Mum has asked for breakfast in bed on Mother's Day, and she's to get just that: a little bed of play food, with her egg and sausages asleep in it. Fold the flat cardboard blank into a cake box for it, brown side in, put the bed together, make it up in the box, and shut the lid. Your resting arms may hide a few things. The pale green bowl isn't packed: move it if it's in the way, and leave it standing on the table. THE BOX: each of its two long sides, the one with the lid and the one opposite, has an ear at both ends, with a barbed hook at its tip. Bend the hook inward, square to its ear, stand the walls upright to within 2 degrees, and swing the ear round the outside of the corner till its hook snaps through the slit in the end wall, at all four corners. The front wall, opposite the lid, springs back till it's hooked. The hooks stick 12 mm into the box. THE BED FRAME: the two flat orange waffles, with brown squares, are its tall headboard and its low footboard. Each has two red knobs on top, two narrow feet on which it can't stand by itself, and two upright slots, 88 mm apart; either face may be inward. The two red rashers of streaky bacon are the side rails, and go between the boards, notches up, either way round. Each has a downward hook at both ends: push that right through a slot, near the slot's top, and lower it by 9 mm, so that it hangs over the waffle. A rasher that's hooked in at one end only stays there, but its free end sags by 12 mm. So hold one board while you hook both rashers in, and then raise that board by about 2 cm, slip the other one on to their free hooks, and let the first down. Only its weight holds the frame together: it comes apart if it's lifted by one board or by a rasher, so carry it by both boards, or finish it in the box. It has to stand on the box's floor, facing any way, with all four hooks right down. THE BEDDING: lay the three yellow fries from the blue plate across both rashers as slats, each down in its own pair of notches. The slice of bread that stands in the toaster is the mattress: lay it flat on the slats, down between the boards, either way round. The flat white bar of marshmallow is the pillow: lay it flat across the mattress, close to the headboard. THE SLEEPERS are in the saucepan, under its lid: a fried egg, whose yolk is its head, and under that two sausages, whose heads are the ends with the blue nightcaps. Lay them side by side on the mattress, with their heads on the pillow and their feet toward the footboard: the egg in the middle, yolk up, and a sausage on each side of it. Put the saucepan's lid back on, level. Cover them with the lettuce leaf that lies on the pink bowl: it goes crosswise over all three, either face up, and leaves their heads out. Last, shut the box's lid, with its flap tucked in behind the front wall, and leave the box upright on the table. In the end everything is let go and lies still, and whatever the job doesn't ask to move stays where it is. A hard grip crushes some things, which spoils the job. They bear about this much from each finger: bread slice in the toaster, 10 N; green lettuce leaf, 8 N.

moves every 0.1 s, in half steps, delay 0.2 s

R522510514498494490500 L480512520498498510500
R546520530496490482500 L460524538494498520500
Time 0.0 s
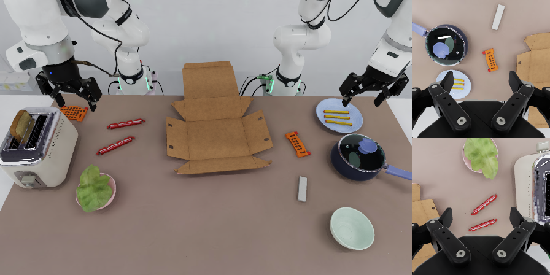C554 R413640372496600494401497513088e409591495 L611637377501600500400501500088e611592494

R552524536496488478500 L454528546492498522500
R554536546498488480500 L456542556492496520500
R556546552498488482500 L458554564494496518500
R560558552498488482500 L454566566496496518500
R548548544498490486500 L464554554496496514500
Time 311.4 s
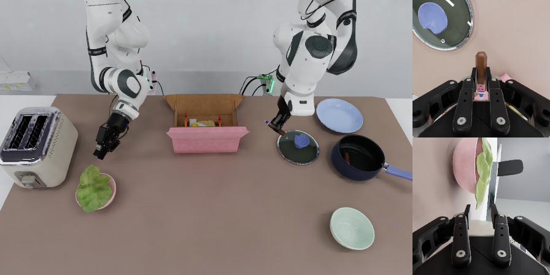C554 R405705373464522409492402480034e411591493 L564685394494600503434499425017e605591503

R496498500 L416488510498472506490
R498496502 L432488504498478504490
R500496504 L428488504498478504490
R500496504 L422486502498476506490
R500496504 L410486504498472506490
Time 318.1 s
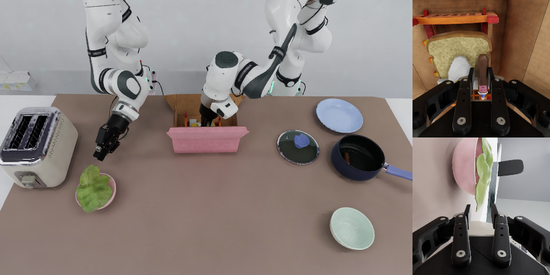C554 R404705372463522410492402480034e411592492 L500708404480598496502496400025e591598484

hold
L498470500
L498440502
L510408500500510500500
L524386502500520498500
L548396498498532498500
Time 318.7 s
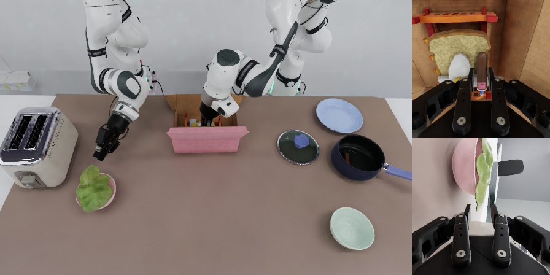C554 R404705372463522410492402480034e411592492 L500703404479598495502496400025e593596487

L568418496498538496500
L566448498500534496500
L574470498500534496500
L580484500500534496500
L586490500500534494500
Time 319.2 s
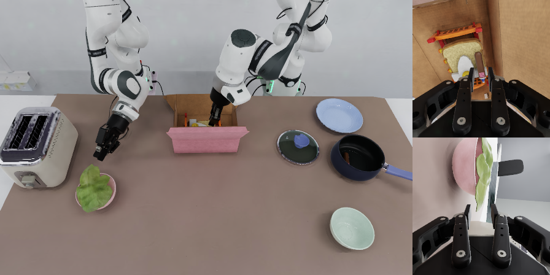C554 R404705372463522410492402480034e411592492 L511687402479598497481493402025e597593495

L592490500500534494500
L594488502500534494500
L596486502500536496500
L572490506500526496500
L572492504500526498507
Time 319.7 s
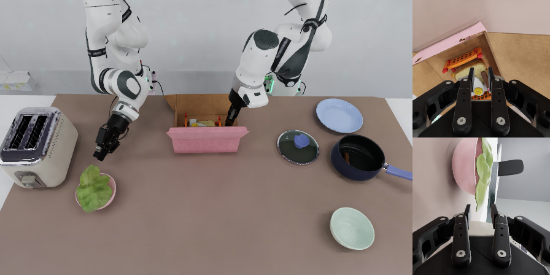C554 R404705372463522410492402480034e411592492 L526686400481598499462492408025e600592499

L574496502502528498507
L586496500502530496507
L570496500502524498500
L572496498500524498500
L574498498500526498500
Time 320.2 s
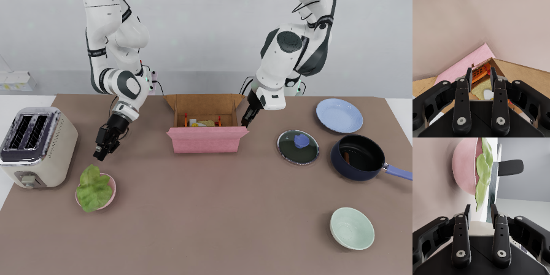C554 R404705372463522410492402480034e411592492 L543686397482598501445491417032e603591503

L584498496500530498500
L568498500502524498500
L572498498502524498500
L574500498500526498500
L586500496500530496500
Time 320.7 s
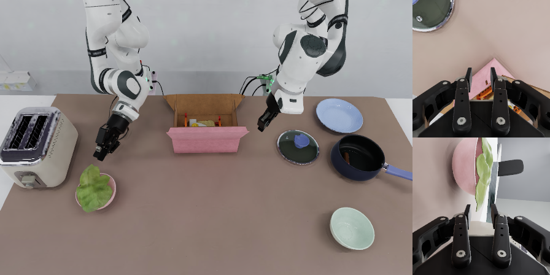C554 R404705372463522410492402480034e411592492 L556686395483599502433490426032e605590504

L570500498500524496500
L574500498500524496500
L578500498500528496500
L590500496500532494500
L576500498500524494500
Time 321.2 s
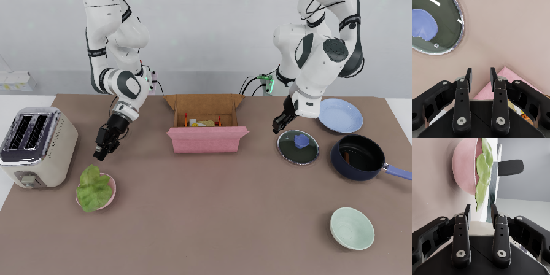C554 R404705372463522410492402480034e411592492 L571686392483598503422488439032e607590504

L580500496500524494500
L586502496500528492500
L596502496498532492500
L580502498500526492500
L582502498500526492500
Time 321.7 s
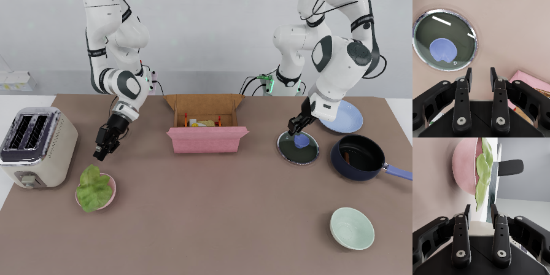C554 R404705372463522410492402480034e411592492 L586687390483598503413486453032e609590504

L586504498500528492500
L596504494500532492500
L580504496502524492500
L582506494502526492500
L584508492500528492500
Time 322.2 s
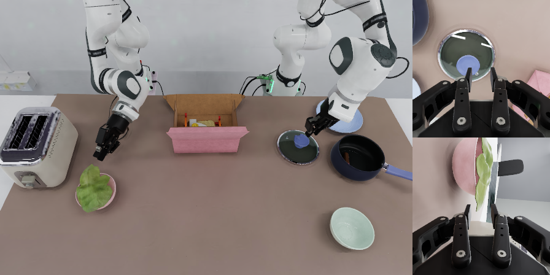C554 R404705372463522410492402480034e411592492 L599687389483599502407485467032e610590504

L594510488500532492500
L580510488502526492500
L584512486502526492500
L586514482502530492500
L596514478502534492500
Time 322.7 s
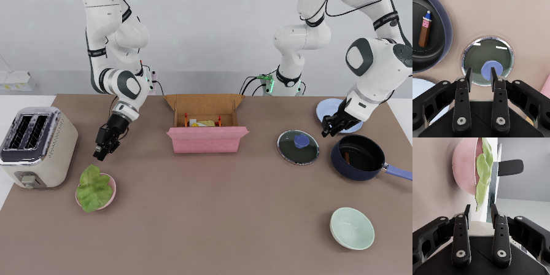C554 R404705372463522410492402480034e411592492 L615688389484599501403484484032e612590503

L580510478502526492500
L584514476502528492500
L584518476502530492500
L584520476502532492500
L574520476502526492500
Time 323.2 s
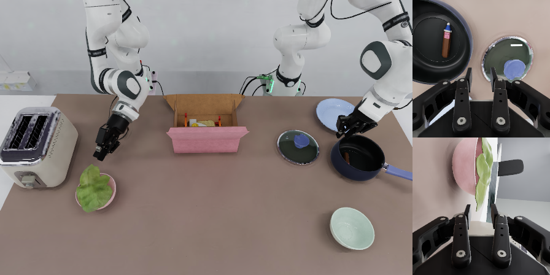C554 R404705372463522410492402480034e411592492 L629690388484599501401484502032e614591501

L564522478502524492500
L552524478502522492500
L546524478502522492500
L542522478502518492500
L538520478504516492500
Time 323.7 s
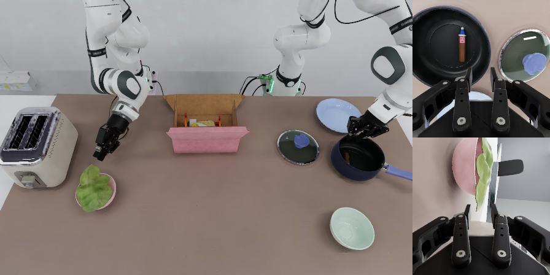C554 R404705372463522410492402480034e411592492 L638693388484599501403484517032e616592497

L536518478504514492500
L534516478504514492500
L536516478502512492500
L534516480502512492500
L530514480504510492500
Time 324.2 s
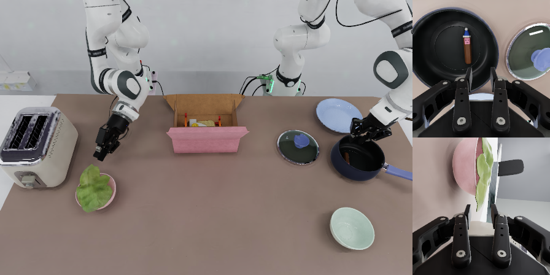C554 R404705372463522410492402480034e411592492 L641695388485599502404485523032e617592495

L524510482504506492500
L522508482504504492500
L520506482504504492500
L520506482504504492500
L520506482504504492500
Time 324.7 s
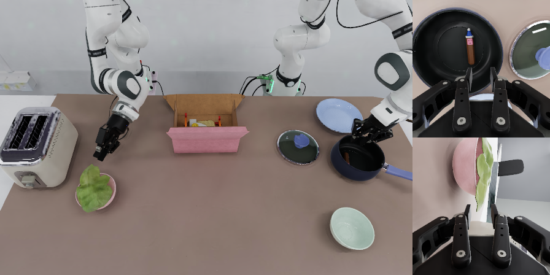C554 R404705372463522410492402480034e411592492 L643697387485599502405485526032e617592494

L516506484504502494500
L510506488
L504504494
hold
L496496504
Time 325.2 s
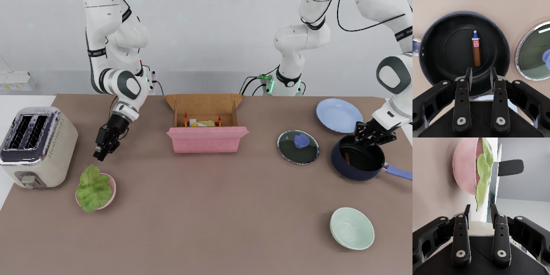C554 R404705372463522410492402480034e411592492 L646698385488599503405488528032e617593491

L496494508
L496494508
L496494506
L496496506
L496496506
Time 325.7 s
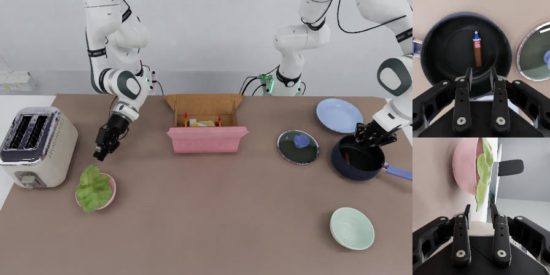C554 R404705372463522410492402480034e411592492 L646698385488599504405487528032e618594490

L496496504
L498496504
L498496504
L498498504
L498500504
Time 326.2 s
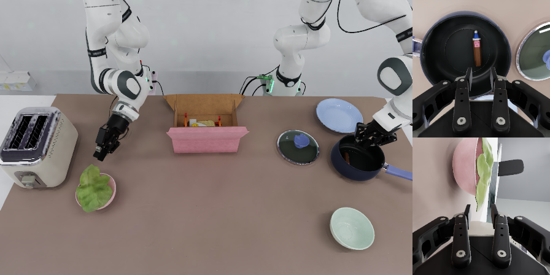C554 R404705372463522410492402480034e411592492 L646697385488599504405487527032e618593490

L498502504
L498504504
L498504504
L498504502
hold
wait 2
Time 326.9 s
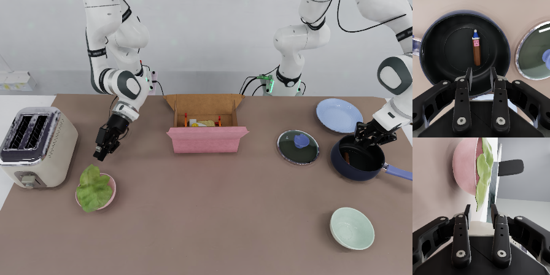C554 R404705372463522410492402480034e411592492 L645697385488599504405487527032e618593490

hold
L500522500
L500546500
L500568498
L500580496
L500586492
L500588488
